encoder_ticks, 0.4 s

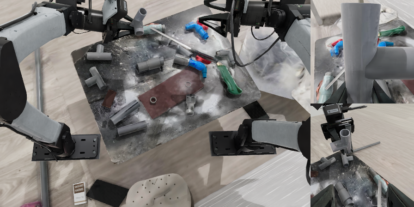R joints -2 75 56 -24 -67 -42, 309 -138 268, 31 91 -27, 95 -32 1, 55. L joints -13 94 59 -16 60 52, 330 59 181, 11 -91 -39, -99 -9 -7, 24. Camera -90 15 731, 31 -3 -95, -3 -100 2
2030,2905,2685,1776,1284,1575,55,1897,3120,2722,1861,2731,2637,24

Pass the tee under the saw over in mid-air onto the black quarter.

2015,2800,2810,1424,1736,1684,60,1814,3184,2926,1269,2172,3063,0
